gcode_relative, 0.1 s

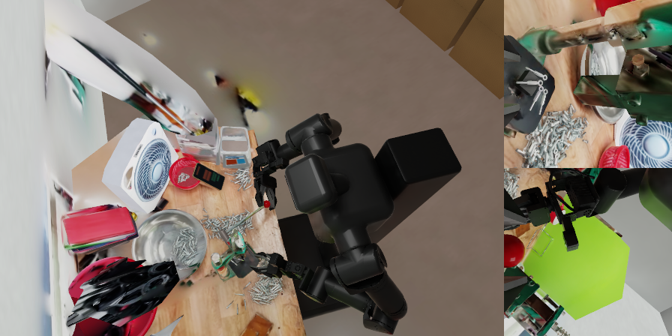R 171 -128 265, 22 97 3, 73 -18 66, 53. L 261 45 105, 75 -49 -45, -55 -84 0, 42. Camera 363 371 1753, -11 -41 -91, -97 26 0

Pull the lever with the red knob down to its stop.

T1 G91 G1 X-1.3 Y-7.1 Z0.2 A0.0 B0.0 C0.0 S53.5
T2 G91 G1 X0.0 Y0.0 Z0.0 A0.0 B0.0 C0.0 S43.0
